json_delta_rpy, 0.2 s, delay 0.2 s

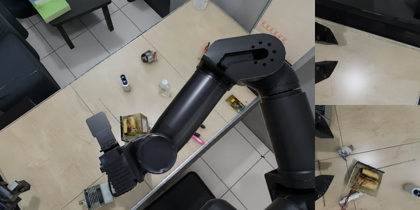R 344 33 181, 24 -3 -97, -13 -99 0, 71. L 443 361 132, 17 6 -98, 32 -95 0, 32. Camera 212 -8 904, 26 -19 -95, -59 -81 0

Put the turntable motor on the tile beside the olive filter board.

{"right": {"position": {"x": 4.2, "y": 1.2, "z": -37.2}, "rotation": {"roll": 0.0, "pitch": 1.1, "yaw": 0.8}}}
